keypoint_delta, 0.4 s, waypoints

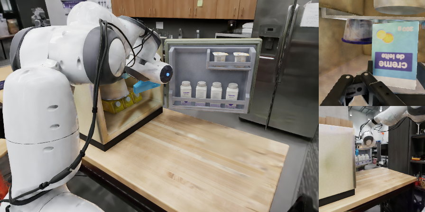R -170 269 1021, -56 10 82, -83 2 -56, 65. Camera 622, -2 44 90, 100 4 0

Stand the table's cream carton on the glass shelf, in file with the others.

R492495505464497476530493521
